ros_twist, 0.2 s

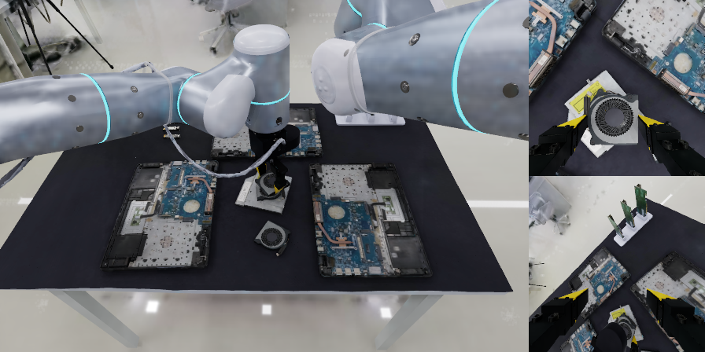R 728 -154 270, 43 7 -90, -64 -68 -36, 83. L 647 -2 66, -3 -3 -100, -85 -52 4, 69. Camera 110 11 679, 67 0 -74, -4 -100 -3

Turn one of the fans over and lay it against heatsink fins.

right_twist: {linear: {x: -0.052, y: 0.048, z: 0.052}, angular: {x: -0.06, y: -0.33, z: 0.61}}
right_gripper: {position: 0.085}
left_twist: {linear: {x: 0.001, y: -0.011, z: 0.125}, angular: {x: -0.58, y: 0.45, z: 0.15}}
left_gripper: {position: 0.029}
